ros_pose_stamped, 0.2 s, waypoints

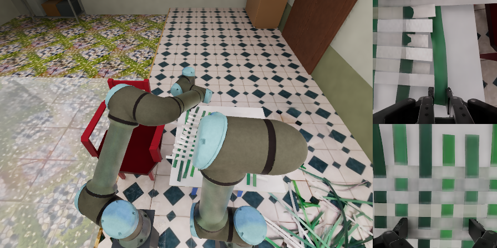R 399 -132 4, 0 0 -100, 20 98 0, 87. L 741 8 19, 0 0 -100, 19 98 0, 19. Camera -127 -23 908, 64 4 -77, 4 -100 -1
right_pose: {position: {x: 0.3992, y: -0.1319, z: 0.0037}, orientation: {x: -0.100, y: -0.995, z: 0.002, w: 0.000}}
right_gripper: {position: 0.0873}
left_pose: {position: {x: 0.7409, y: 0.0082, z: 0.0189}, orientation: {x: -0.093, y: -0.996, z: 0.000, w: 0.002}}
left_gripper: {position: 0.0185}

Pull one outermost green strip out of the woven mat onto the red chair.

right_pose: {position: {x: 0.3992, y: -0.1319, z: 0.0038}, orientation: {x: -0.100, y: -0.995, z: 0.002, w: 0.000}}
right_gripper: {position: 0.0871}
left_pose: {position: {x: 0.7421, y: 0.0121, z: 0.0200}, orientation: {x: -0.093, y: -0.996, z: 0.000, w: 0.001}}
left_gripper: {position: 0.0004}
